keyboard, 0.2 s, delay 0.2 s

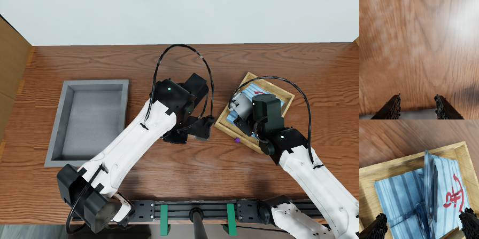R 218 645 269, -1 74 67, 71 -47 53, 57. L -23 606 176, -1 100 -1, -14 -1 -99, 27. Camera 799, -3 94 35, 100 3 0

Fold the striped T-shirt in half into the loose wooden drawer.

-
